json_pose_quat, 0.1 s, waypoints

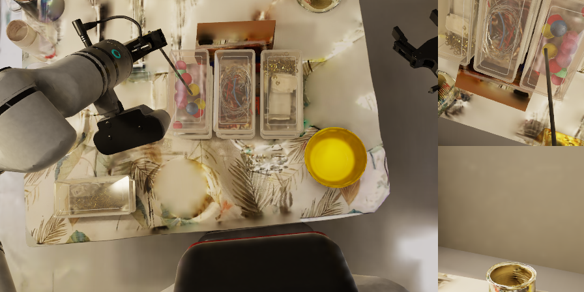R 419 -321 212, 92 27 -29, 29 -96 1, 64. L 432 116 280, 56 -22 -80, -8 95 -31, 4. Camera 147 -17 866, 17 7 -98, -10 -99 -9
{"right": {"position": [0.419, -0.321, 0.212], "rotation": [0.081, -0.793, -0.121, -0.591], "gripper": 0.064}, "left": {"position": [0.432, 0.116, 0.280], "rotation": [0.283, -0.082, 0.945, -0.139], "gripper": 0.004}}

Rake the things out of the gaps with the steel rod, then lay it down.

{"left": {"position": [0.449, 0.054, 0.280], "rotation": [0.339, 0.090, 0.930, -0.114], "gripper": 0.000}}
